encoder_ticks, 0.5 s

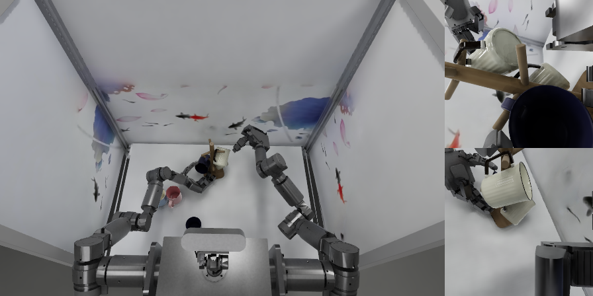R joints -54 106 -130 82 142 67 73, 635 -118 307, -1 64 -77, -75 51 43, 124, tips -61 -27 152, -103 -169 146, -78 -190 142, -6 -90 64. L joints -123 -95 -88 47 -26 -72 46, 586 95 113, 86 -44 25, -17 -72 -68, 103, tips -60 59 143, -83 173 130, -63 202 126, -11 105 32. Camera -106 -17 1418, 54 0 -84, 2 -100 1
1439,3248,574,2983,3667,2806,2876,124,-61,-27,152,-103,-169,146,-78,-190,142,-6,-90,64,643,969,1046,2587,1755,1230,2569,103,-60,59,143,-83,173,130,-63,202,126,-11,105,32

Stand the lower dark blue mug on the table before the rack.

1439,3248,574,2983,3667,2806,2876,124,-62,-27,152,-103,-170,146,-79,-190,142,-6,-90,64,606,962,1026,2507,1763,1265,2596,104,-60,59,143,-83,172,130,-63,202,126,-11,105,32
